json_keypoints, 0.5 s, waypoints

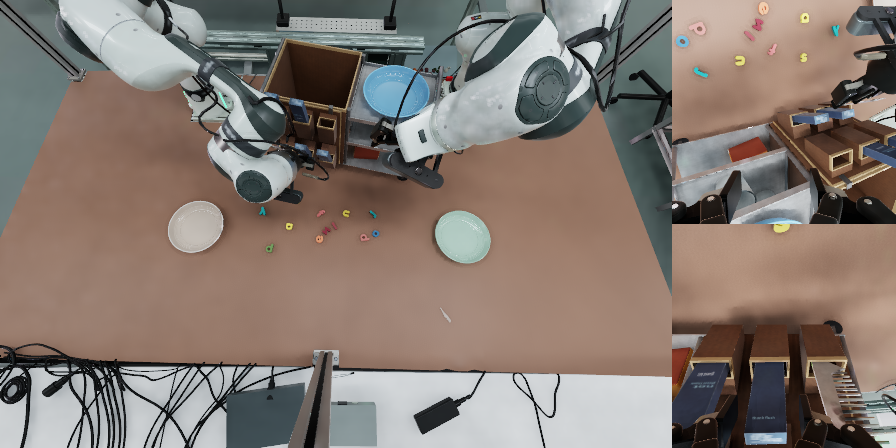R 369 -96 214, -67 11 -73, -20 -98 3, 55. L 464 142 402, -37 -34 -87, -19 -88 43, 60. Camera 837 26 930, -32 0 -95, -2 100 1
{"right": {"points": [449.9, -109.9, 301.4, 376.5, -59.5, 212.6, 361.6, -133.4, 215.0]}, "left": {"points": [508.3, 182.8, 505.7, 456.9, 106.4, 418.9, 472.0, 177.3, 384.6]}}

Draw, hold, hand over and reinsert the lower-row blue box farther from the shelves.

{"right": {"points": [423.5, -102.8, 273.7, 350.4, -55.4, 184.8, 336.7, -120.6, 186.2]}, "left": {"points": [508.3, 182.1, 506.1, 456.8, 105.6, 419.4, 472.0, 176.6, 385.0]}}
